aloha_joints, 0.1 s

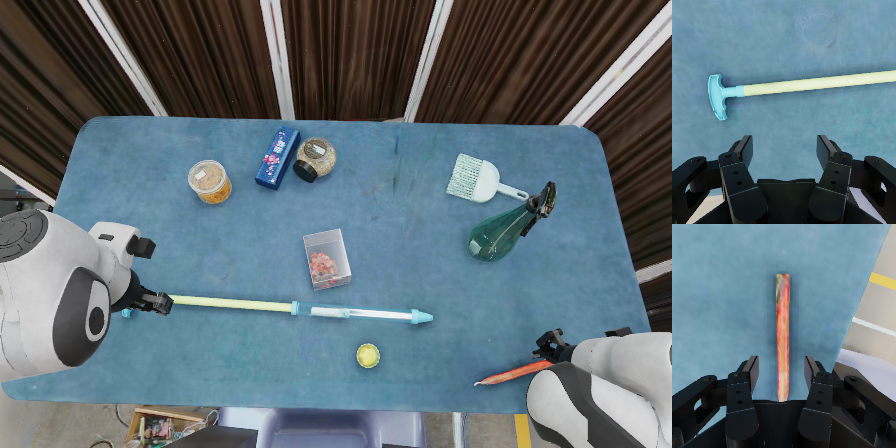R joints -1 -13 -34 -167 -17 155 6, 293 -424 90, 0 0 -100, -94 -35 0, 44. L joints 22 -21 -9 -162 -3 137 -24, 328 337 153, -7 0 -100, -7 -100 1, 60. Camera 250 -14 865, 36 2 -93, 10 -100 1
[0.385, -0.370, -0.148, -2.830, -0.049, 2.392, -0.427, 0.70, -0.019, -0.222, -0.592, -2.907, -0.294, 2.707, 0.098, 0.52]

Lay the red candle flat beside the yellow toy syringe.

[0.385, -0.370, -0.148, -2.830, -0.049, 2.392, -0.427, 0.71, 0.020, -0.122, -0.609, -2.910, -0.209, 2.798, 0.043, 0.52]
